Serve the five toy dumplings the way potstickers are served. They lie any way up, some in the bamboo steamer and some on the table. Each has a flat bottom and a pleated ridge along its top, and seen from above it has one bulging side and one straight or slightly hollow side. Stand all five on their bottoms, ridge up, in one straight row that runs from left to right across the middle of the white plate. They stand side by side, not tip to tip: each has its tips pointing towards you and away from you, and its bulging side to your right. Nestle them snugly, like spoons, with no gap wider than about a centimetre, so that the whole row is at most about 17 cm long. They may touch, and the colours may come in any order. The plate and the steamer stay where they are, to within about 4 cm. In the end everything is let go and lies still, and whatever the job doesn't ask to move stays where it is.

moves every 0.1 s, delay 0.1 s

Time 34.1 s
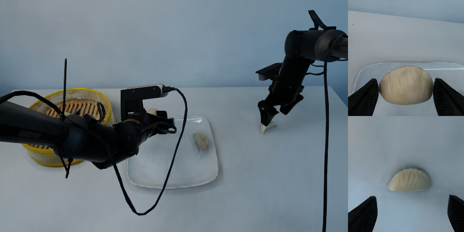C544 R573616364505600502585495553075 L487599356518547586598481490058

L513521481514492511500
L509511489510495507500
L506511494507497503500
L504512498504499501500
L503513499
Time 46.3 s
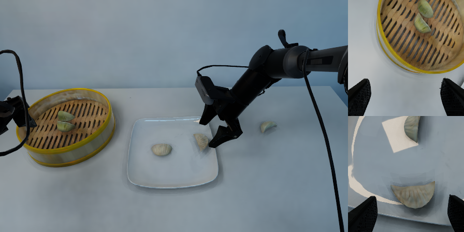C544 R522614348449585493480497598075 L420579326493582557580470553074

hold
hold
hold
hold
hold
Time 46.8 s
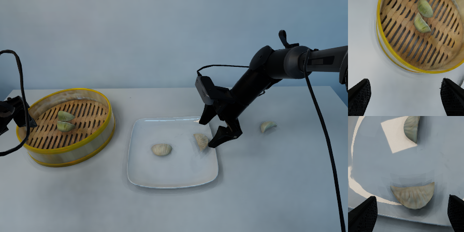C544 R522614348448585494481495598075 L420579326493582557580470553074

hold
R495505499497497504500
R491511498494494508500
R490517499493494508500
R491519499494496506500
R495517500495498503500
R496514501497499502500
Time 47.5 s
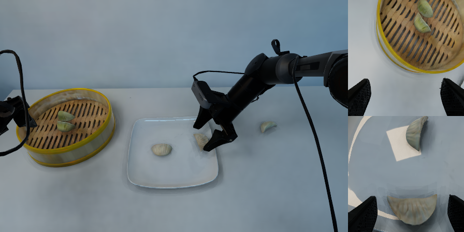C544 R518618348443581487476498597075 L420579326493582557580470553074

R497510501497499501500
R497509499
R497508498
R496509496
R495511496
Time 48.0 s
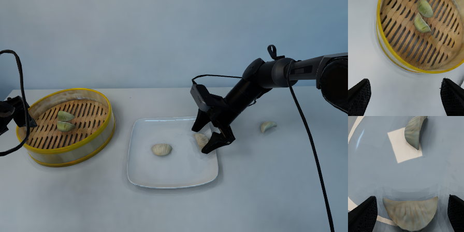C544 R517621348442580486476499597075 L420579326493582557580470553074

R496512495497499500500
R498511496
R499508497
R500506498
R500505498
